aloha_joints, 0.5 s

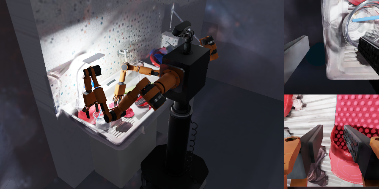R joints 153 -114 -101 -33 19 89 33, 495 118 210, -1 37 -93, -9 -93 -37, 33. L joints -125 -89 102 -110 -14 145 -20, 452 400 334, -2 0 -100, -2 -100 0, 73. Camera -599 1263 1404, 49 -66 -56, -80 -59 0
[-2.185, -1.559, 1.784, -1.926, -0.240, 2.532, -0.344, 1.00, 2.666, -1.991, -1.759, -0.575, 0.330, 1.555, 0.571, 0.45]

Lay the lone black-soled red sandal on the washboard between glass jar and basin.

[-2.177, -1.561, 1.786, -1.935, -0.237, 2.533, -0.346, 1.00, 2.697, -1.923, -1.760, -0.821, 0.394, 1.814, 0.620, 1.00]
